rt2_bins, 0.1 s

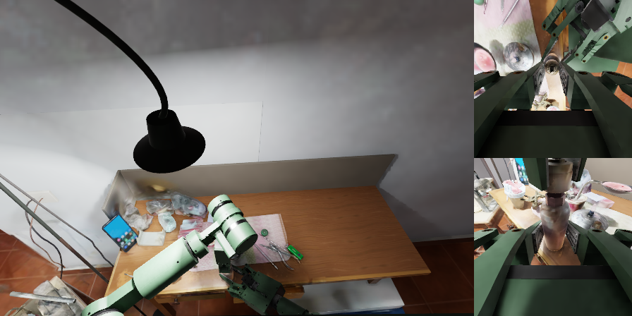R 399 41 50, 54 67 -50, 78 -63 0, 36. L 399 41 127, 0 0 -100, -100 5 0, 25. Base. Camera 111 -1 903, 71 0 -70, -1 -100 -1

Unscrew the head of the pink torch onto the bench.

0 128 128 128 128 128 128 82 129 131 129 128 128 129 198 128 128 128
